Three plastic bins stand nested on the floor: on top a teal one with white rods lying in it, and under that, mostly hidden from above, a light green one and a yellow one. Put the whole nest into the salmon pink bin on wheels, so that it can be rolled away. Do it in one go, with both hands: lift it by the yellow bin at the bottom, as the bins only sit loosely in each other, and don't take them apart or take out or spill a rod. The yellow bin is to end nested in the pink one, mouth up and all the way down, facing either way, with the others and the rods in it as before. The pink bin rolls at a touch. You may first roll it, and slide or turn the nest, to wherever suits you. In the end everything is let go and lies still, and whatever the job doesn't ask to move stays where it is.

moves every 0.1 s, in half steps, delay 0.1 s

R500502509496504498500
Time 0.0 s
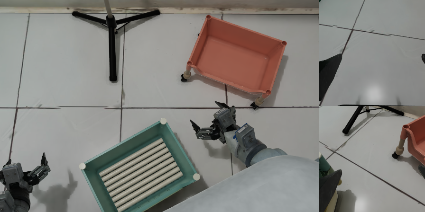C575 R530744316452557566581499559101e619668200 L395745279482560578597501522101e457684144

R501502519494508499500
R497500542489514499493
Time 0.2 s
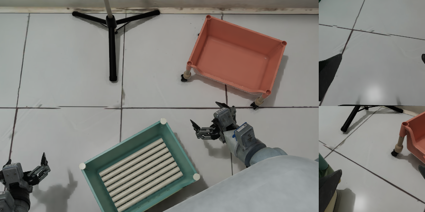C575 R530745317454560566582500557101e618670201 L395745279482560578597501522101e457684144

R499504559482522495493e470560543
R496496573482526495489e460574560
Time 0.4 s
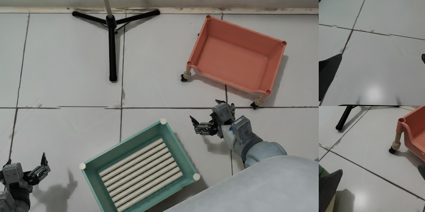C575 R532747322462566565587502549096e615675204 L395745279482560578597501522101e457684144

R490496572483522493492
R492500573481524494489
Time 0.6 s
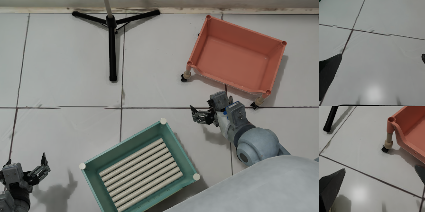C575 R531747329469572562591502542090e611682212 L395745279482560578597501522101e457684144

R495502575480526496492
R500504578481524489490e543520704
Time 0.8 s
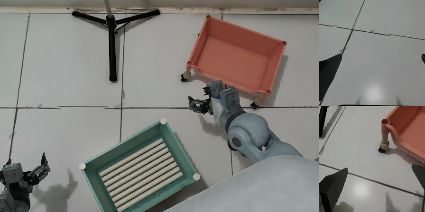C575 R531747336476577559595506531084e612687227 L395745279482560578597501522101e457684144

R497504576481524489493e502520679
R498502579481522489490
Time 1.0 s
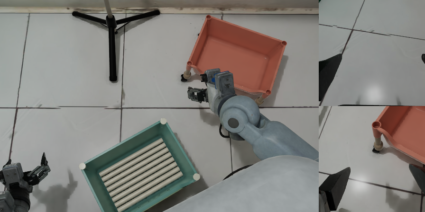C575 R531748342484583554597505522078e613689245 L395745279482560578597501522101e457684144

R499506577480524491492
R499504580482526492489e440514613
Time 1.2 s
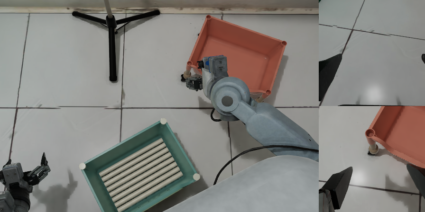C575 R531749350491587548599503513072e608692258 L395745279482560578597501522101e457684144

R500506575480526491493e434508607
R501506576480526491490
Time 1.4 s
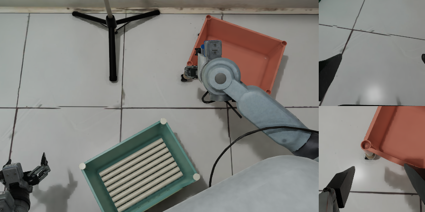C575 R531750357498591541600500503066e601693268 L395745279482560578597501522101e457684144

R500508575479526493493
R502510572479526493489e476440642
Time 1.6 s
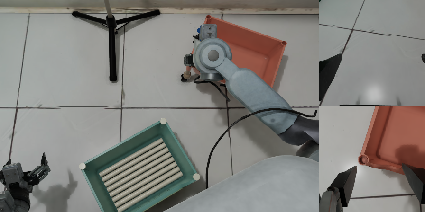C575 R530751363504594533600498494061e595692279 L395745279482560578597501522101e457684144

R503508573477528492492e511392675
R524504582481526485490
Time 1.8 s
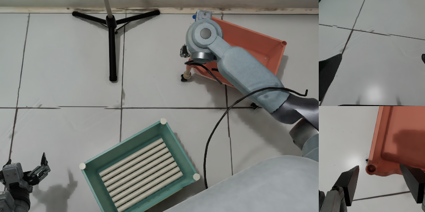C575 R529752370508597524599496484054e592684293 L395745279482560578597501522101e457684144

R514506570483522489493
R514506549489516491500
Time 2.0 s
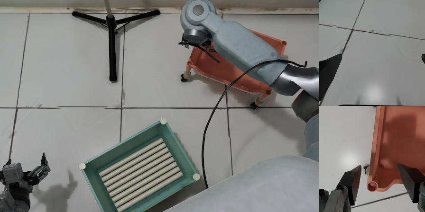C575 R529752377512598517597492477049e590677305 L395745279482560578597501522101e457684144

R508504539490514492493
R504506530489512494494e465462542
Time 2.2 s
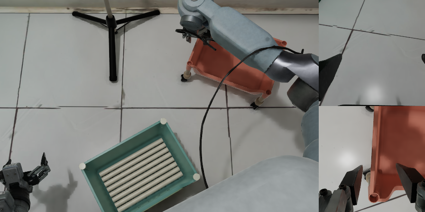C575 R530753380515598512596489473046e586673310 L395745279482560578597501522101e457684144

R506502531493510496500
R507502524495510497500
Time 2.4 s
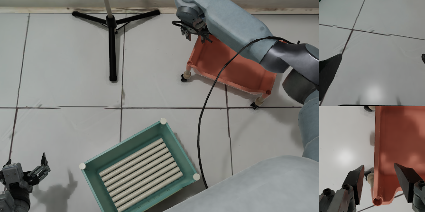C575 R530753383517598509594487470043e583670313 L395745279482560578597501522101e457684144

R502504517495508497500
R501502514495506497500e485466528
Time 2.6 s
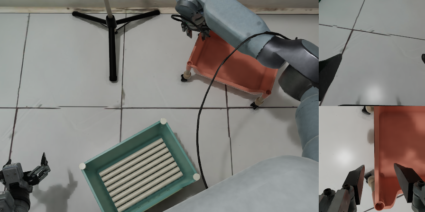C575 R530753385518598507593485467043e580668316 L395745279482560578597501522101e457684144

R502502513495504497500e490458531
R512498523497504496500
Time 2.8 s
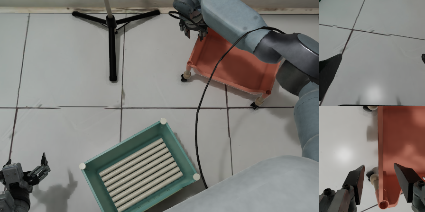C575 R529754386518598504593484467043e578665318 L395745279482560578597501522101e457684144

R510500519496506498500
R501500510
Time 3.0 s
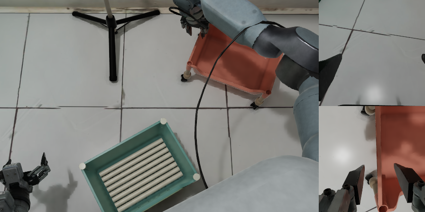C575 R531754388519598503592483465043e577663319 L395745279482560578597501522101e457684144

Re494486511
Re500486509
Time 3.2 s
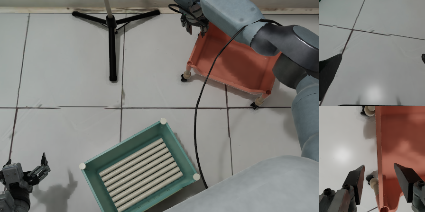C575 R529754387518598502592484465043e576662320 L395745279482560578597501522101e457684144

R507498504
R505500503
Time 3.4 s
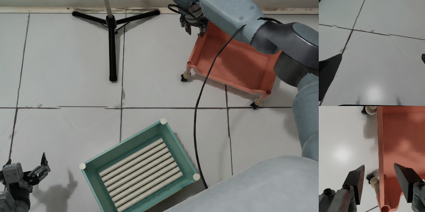C575 R530754388519598502592483465043e576662321 L395745279482560578597501522101e457684144

R504500502
hold
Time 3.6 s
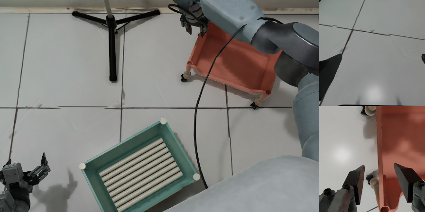C575 R530754388519598502592483465043e576662321 L395745279482560578597501522101e457684144

hold
R507512499500502500490
R512526495500502500490
R517542494499502497482
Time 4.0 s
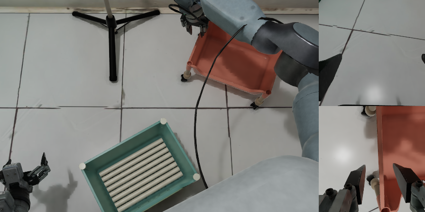C575 R531756388518598502592484464035e576662320 L395745279482560578597501522101e457684144

R517550494499502497487e495494504
R510544494498500499487e494490506
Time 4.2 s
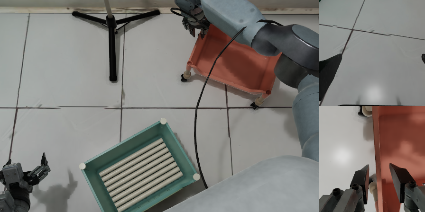C575 R532761387518598502592484463024e576662320 L395745279482560578597501522101e457684144

R515530502499498497492
R508514502501500498480
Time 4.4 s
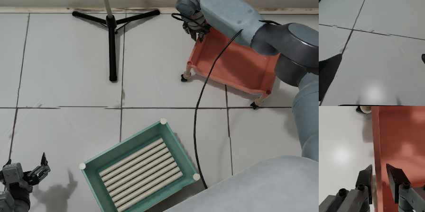C575 R534764387519598502592483463018e576662321 L395745279482560578597501522101e457684144

R498504499500500500482
R496502498500500500491
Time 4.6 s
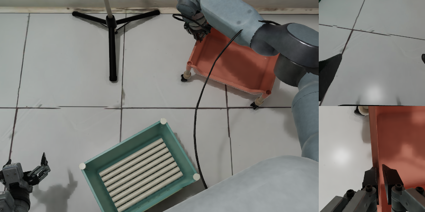C575 R534764388519598502591483463003e575662321 L395745279482560578597501522101e457684144

R497502496
R497502496
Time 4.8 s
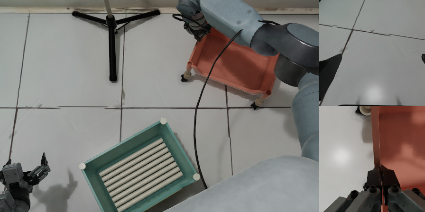C575 R534764388519598502591483463003e575662321 L395745279482560578597501522101e457684144

R497502496
R493498492500496500498
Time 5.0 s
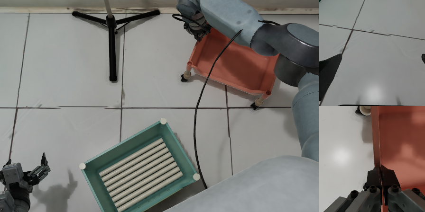C575 R534764388519598502591483463003e575662321 L395745279482560578597501522101e457684144

R491492488
R483492477500490500498
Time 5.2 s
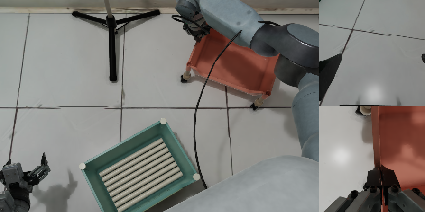C575 R532764386519598502592483465003e576662320 L395745279482560578597501522101e457684144

R478492470500484500498e521482507
R471494457500480500498e523480508
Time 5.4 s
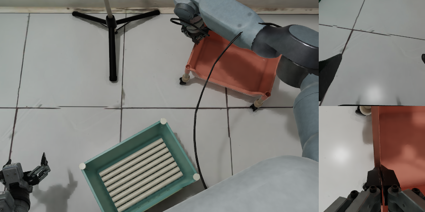C575 R530764382519598502594483469003e578661321 L395745279482560578597501522101e457684144

R467492457503476499498
R465492451500474500498
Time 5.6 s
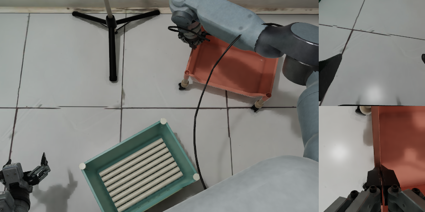C575 R527764377519598504596483477003e580660321 L395745279482560578597501522101e457684144

R465494447500476500498
R472496448501476498498
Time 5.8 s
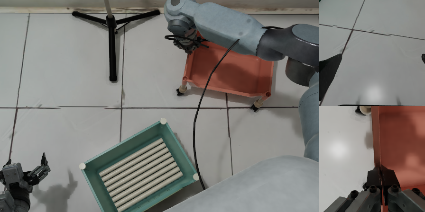C575 R523764372518598506597483486003e581660320 L395745279482560578597501522101e457684144

R472496448501476498498e512484507
R472496448502476501498e510478510
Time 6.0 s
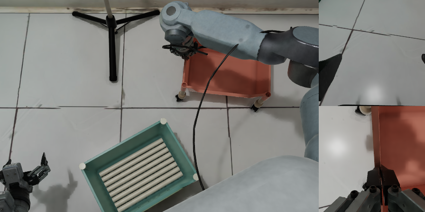C575 R520764365518598507598482494003e583660320 L395745279482560578597501522101e457684144

R473492453502476501498
R474492452502476501498
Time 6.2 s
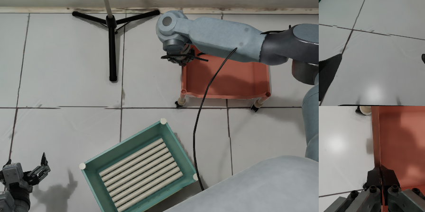C575 R518764360517598509598483502003e583659321 L395745279482560578597501522101e457684144

R472492451502476501498
R485496469500484500498e499482511
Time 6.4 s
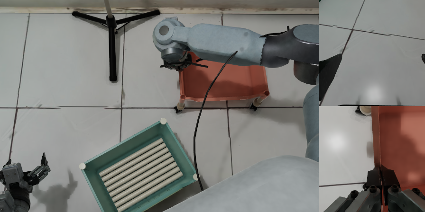C575 R515764355516598510598483510003e584658321 L395745279482560578597501522101e457684144

R489496474501486498498e495478513
R489492478503486499498
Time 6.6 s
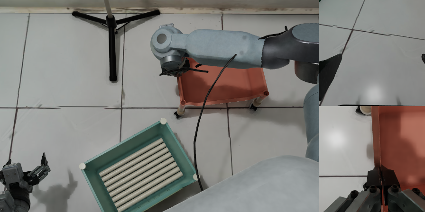C575 R514764352516598511597483515003e584657322 L395745279482560578597501522101e457684144

R486494472500486500498
R491494488502492501498
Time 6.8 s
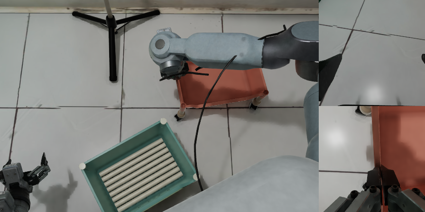C575 R512764348515598511597483520003e584656322 L395745279482560578597501522101e457684144

R494496490502492501498e494480511
R493496487500492500498e492476514
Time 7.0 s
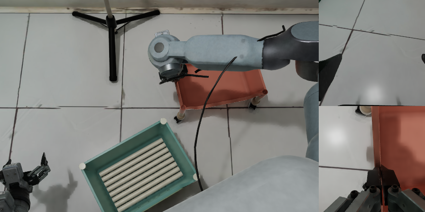C575 R512764347515598512596483522003e583655323 L395745279482560578597501522101e457684144

R494494490500494500498
R491496491502494501498
